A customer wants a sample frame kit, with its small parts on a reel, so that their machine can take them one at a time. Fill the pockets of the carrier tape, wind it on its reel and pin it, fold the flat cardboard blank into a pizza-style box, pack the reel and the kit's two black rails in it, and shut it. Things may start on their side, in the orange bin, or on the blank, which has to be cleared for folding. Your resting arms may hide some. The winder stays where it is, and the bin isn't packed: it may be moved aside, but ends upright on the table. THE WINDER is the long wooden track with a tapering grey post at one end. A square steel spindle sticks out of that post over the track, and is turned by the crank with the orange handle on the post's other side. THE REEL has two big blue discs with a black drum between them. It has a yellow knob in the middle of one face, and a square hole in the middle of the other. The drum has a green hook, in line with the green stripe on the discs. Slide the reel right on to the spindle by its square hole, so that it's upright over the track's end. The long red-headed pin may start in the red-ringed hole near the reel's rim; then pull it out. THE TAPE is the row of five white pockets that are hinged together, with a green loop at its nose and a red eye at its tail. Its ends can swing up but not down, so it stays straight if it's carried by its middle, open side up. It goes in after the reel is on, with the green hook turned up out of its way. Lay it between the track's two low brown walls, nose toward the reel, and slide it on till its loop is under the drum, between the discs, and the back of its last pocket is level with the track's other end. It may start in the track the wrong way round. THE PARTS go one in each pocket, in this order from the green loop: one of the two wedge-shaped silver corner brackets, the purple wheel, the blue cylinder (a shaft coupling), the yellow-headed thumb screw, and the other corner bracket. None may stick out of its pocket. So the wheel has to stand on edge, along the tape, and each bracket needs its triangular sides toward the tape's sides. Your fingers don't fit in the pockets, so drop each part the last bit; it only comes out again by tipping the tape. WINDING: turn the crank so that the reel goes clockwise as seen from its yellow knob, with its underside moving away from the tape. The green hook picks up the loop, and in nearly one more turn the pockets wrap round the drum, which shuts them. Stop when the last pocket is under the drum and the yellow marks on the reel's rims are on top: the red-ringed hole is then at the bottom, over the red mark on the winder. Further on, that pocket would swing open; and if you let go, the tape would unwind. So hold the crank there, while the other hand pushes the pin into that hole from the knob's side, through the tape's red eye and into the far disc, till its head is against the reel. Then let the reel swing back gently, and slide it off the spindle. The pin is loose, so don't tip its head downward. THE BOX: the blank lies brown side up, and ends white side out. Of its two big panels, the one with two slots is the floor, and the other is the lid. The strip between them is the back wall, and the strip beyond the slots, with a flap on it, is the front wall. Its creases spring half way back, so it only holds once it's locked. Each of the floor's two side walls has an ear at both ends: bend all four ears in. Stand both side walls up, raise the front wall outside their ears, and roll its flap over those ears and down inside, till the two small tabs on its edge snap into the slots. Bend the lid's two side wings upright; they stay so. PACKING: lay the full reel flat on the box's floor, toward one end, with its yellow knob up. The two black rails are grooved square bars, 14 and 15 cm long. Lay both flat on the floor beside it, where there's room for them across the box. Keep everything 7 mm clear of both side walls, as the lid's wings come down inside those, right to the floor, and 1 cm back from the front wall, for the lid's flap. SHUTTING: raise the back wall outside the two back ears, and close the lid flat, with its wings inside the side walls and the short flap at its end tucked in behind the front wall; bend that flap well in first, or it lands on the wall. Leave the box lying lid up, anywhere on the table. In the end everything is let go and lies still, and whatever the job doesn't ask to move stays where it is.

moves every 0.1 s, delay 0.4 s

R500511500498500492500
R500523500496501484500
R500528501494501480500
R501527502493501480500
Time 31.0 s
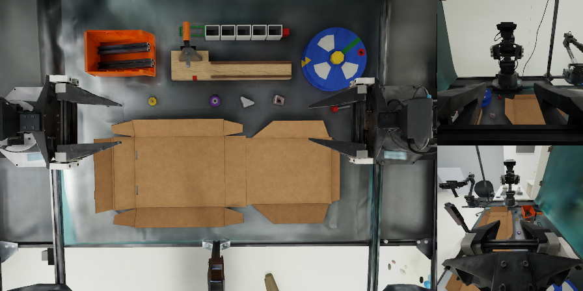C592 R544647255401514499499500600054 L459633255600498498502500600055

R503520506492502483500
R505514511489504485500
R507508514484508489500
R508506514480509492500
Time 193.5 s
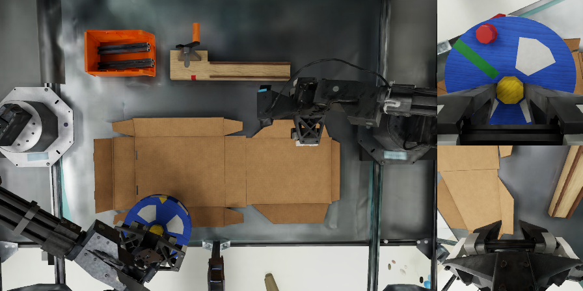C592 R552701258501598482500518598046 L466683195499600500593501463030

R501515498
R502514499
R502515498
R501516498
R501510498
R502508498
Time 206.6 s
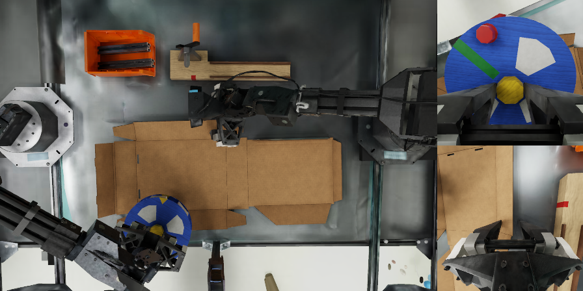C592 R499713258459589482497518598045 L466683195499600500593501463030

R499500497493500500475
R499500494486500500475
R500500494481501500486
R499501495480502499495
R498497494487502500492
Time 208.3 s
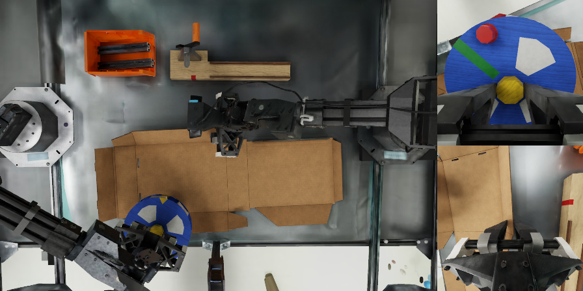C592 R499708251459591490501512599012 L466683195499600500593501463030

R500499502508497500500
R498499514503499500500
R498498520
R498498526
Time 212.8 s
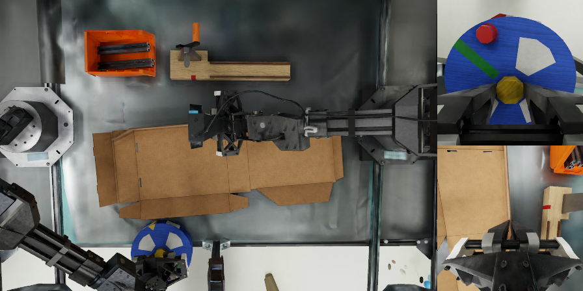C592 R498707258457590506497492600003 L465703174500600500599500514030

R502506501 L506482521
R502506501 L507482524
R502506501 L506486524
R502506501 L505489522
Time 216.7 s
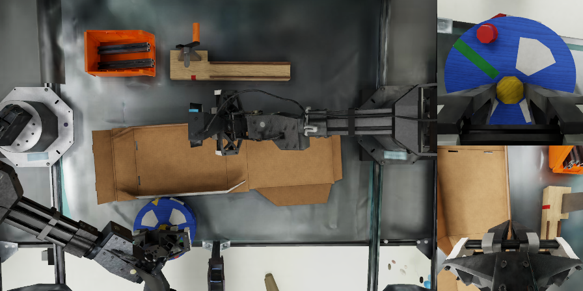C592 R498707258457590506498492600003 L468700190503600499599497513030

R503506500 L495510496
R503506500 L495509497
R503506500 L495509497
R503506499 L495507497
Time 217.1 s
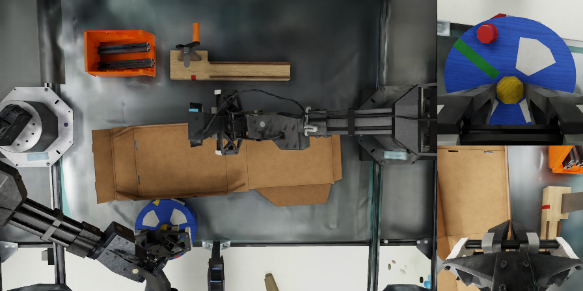C592 R498707259457590507498492600003 L468702190502600499599498513030

R503506499 L497503496
R503506499 L497503496
R503506499 L497502497
R503506499 L498502498
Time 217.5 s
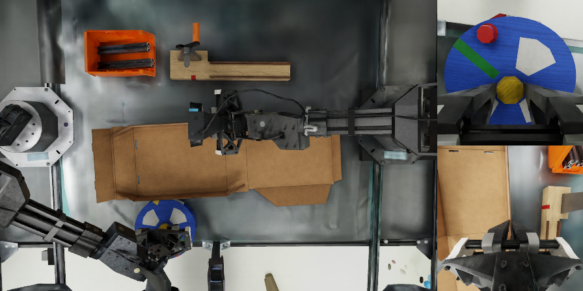C592 R498707259457590507498492600003 L468703190501600499599499513030

R503506499 L498502498
R503506499 L498502498
R503506499 L498502498
R503506499 L498502498500500501520
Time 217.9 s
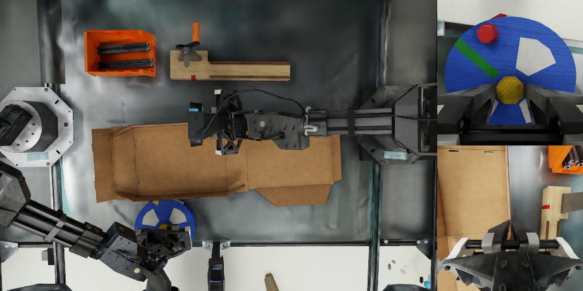C592 R498707259457590507498492600003 L468704190501600500599499513030

R503506499 L498502498500500501520
R503506499 L499501498500500500516
R503506499 L500498497
R503506499 L500498497
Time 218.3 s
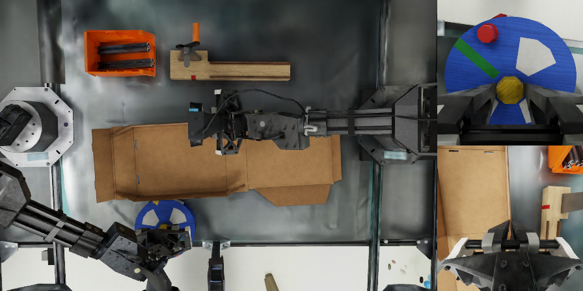C592 R498707259457590507498492600003 L468704190501600500599499513032

R503506499 L500498498
R503506499
R503506499 L501482500
R503506499 L501465500
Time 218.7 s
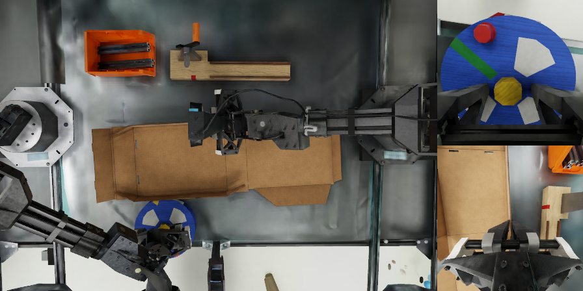C592 R498707259457590507498492600003 L467705190500600500599500513047

R503506499 L490460505499501499460
R503506499 L480464510499502498460
R503506499 L478477510499502499467
R503506499 L473489514500503500486
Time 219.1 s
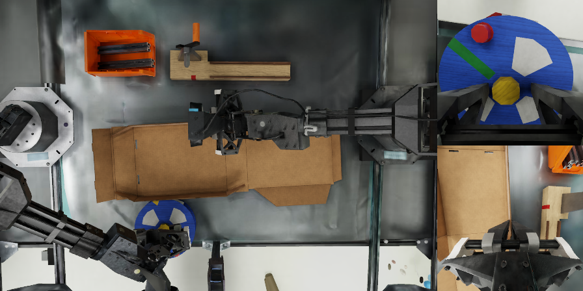C592 R498707259457590507498492600003 L466703190499600501599501513047

R503506499 L468495518500503500500
R503506499 L464498519499503500500
R503506499 L476499513
R503506499 L476500513499503500500
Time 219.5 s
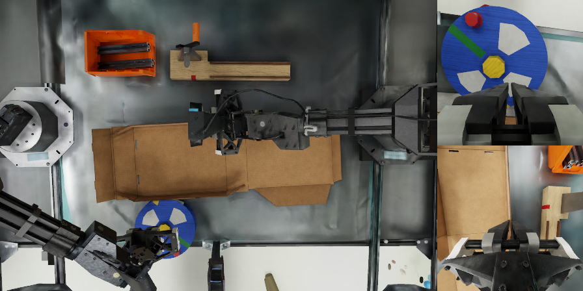C592 R498707259457590507498492600003 L460693193500600501599500512000

R503506499 L470501516500503500500
R503506499 L464500519500504500500
R503506499 L476501513500503500500
R503506499 L485513509
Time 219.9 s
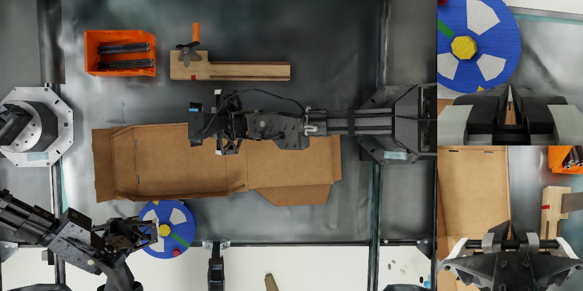C592 R498707259457590507498492600003 L450692199500600500600500510000

R503506499 L488525508
R503506499 L492533507
R503506499 L497537505
R503506499 L499527503
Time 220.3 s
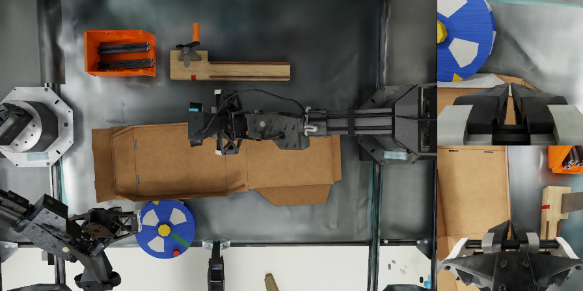C592 R498707259457590507498492600003 L440693204501600500600499506000

R503506499 L499515503
R503506499 L500507512
R503506499 L502506521
R503506499 L505503527
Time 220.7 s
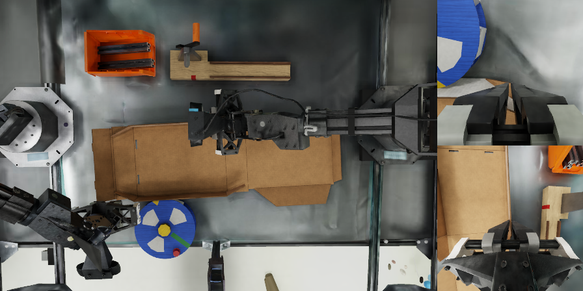C592 R498707259457590507498492600003 L439703205501600499600499505000

R503506499 L507500529
R503506499 L511499524
R503506499 L514500521
R503506499 L517500518
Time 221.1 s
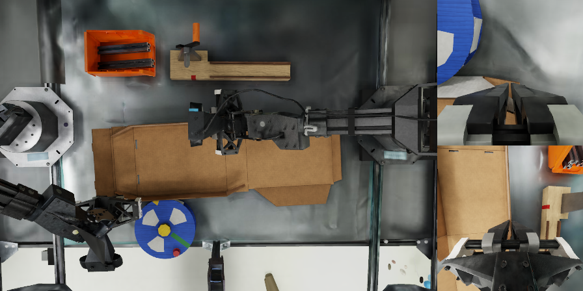C592 R498707259457590507498492600003 L439705209500600500600500505000

R503506499 L519501516
R503506499 L515500509
R503506499 L509500504
R503506499 L501482501
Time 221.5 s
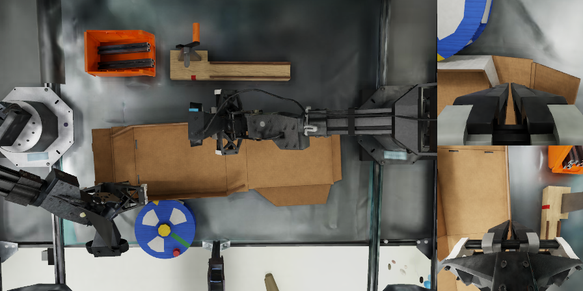C592 R498707259457590507498492600003 L442705217500600500600500505000

R503506499 L498465500
R503506499 L494460510
R503506499 L492464521
R503506499 L493479526
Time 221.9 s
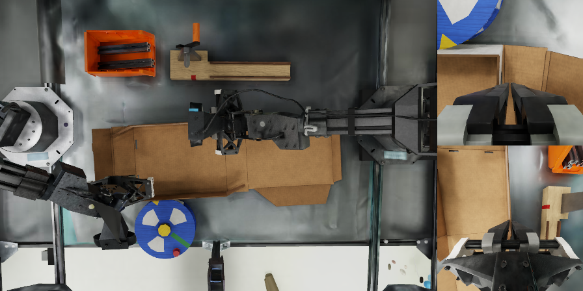C592 R498707259457590507498492600003 L445704220500600500600500506000

R503506499 L494492526
R503506499 L494500521
R503506499 L495501517
R503506499 L496502514
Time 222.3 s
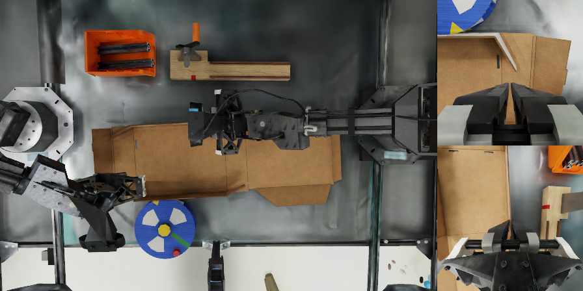C592 R498707259457590507498492600003 L443693224501600500600499505000

R503506499 L497501512
R503506499 L497502511
R503506499 L497501510
R503506499 L497502510
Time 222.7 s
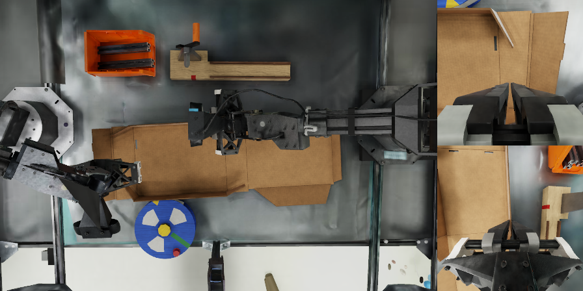C592 R498707259457590507498492600003 L442691231501600500600499505000

R503506499 L497502509
R503506499 L498502506
R503506499 L499501504
R503506499 L499501502
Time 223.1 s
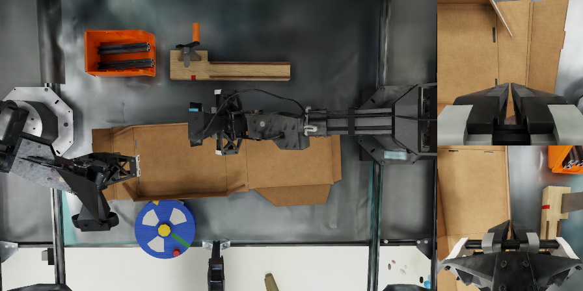C592 R498707259457590507498492600003 L441691234501600500600499505000

R503506499 L499501502
R503506499 L499502502
R503506499 L499502502
R503506499 L499502502
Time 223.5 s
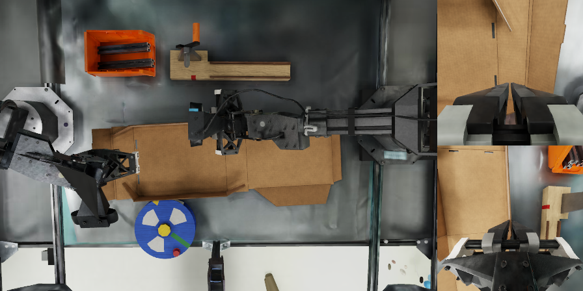C592 R498707259457590507498492600003 L441691235501600500600499505000

R503506499
R503506499
R503506499 L496502514
R503506499 L493502529
R503506499 L491501537500500500500
R503506499 L491500539
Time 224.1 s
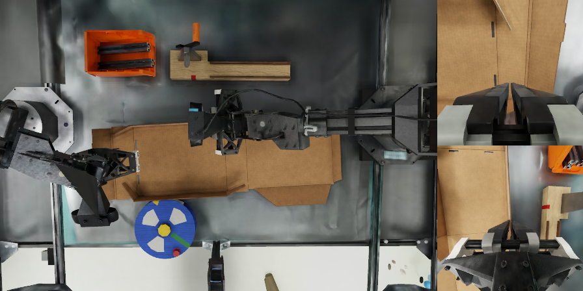C592 R498707259457590507498492600003 L441692236501600500600499506000

R503506499 L490501539
R503506499 L490502538
R503506499 L494513526
R503506499 L497524515
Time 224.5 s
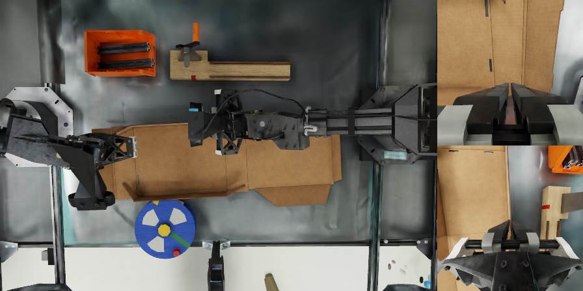C592 R498707259457590507498492600003 L438692247500600500600500504000

R503506499 L499532505
R503506499 L500535501
R503506499 L500523500
R503506499 L500510500
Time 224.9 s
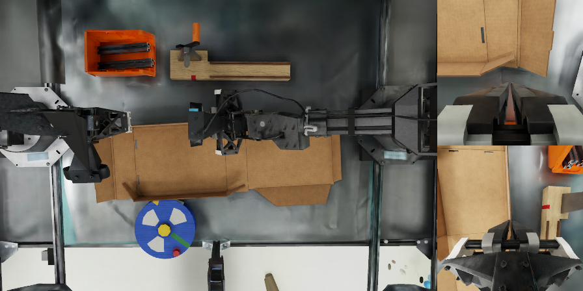C592 R498707259457590507498492600003 L436696258500600500600500505000

R503506499 L502503491
R503506499 L505502482
R503506499 L508501475
R503506499 L512499473
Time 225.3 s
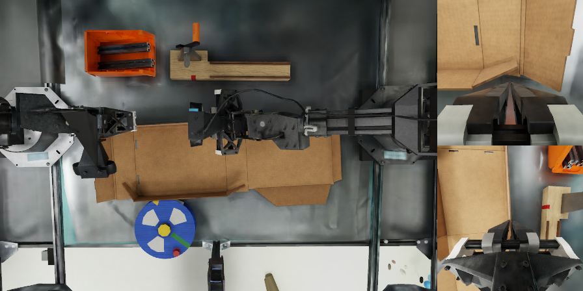C592 R498707259457590507498492600003 L436704258500600500600500505000

R503506499 L517498478
R503506499 L520498482
R503506499 L523497485
R503506499 L524497487
